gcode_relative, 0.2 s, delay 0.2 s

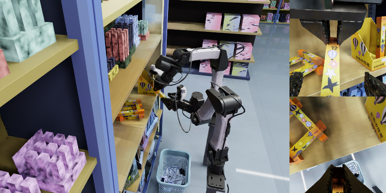R 361 -68 122, 55 -8 -83, -32 -94 -13, 14. L 296 -44 91, 93 -34 10, -33 -94 -12, 78. Camera 147 1055 783, 21 -82 -53, -97 -24 0

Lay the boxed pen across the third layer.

T1 G91 G1 X-0.3 Y-0.1 Z-0.1 A0.0 B-0.1 C-0.1 S0.0
T2 G91 G1 X-0.5 Y0.4 Z-0.6 A0.1 B-0.3 C-0.3 S35.8
